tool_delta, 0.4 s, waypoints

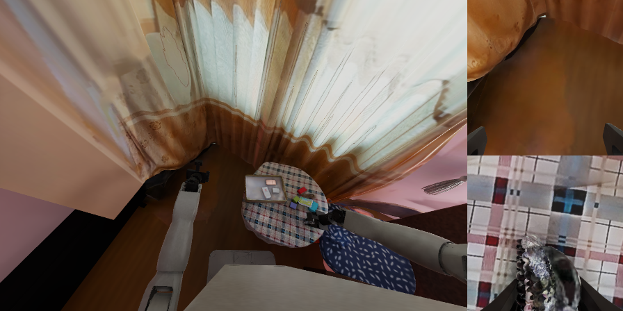R 495 941 167, -34 94 6, 16 0 99, 43. L -223 748 429, -6 65 76, 98 17 -6, 89. Base. Camera 966, 0 80 60, 100 0 0

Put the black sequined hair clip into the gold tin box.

R515486476502500500457 L500500500500500500501 B500500500
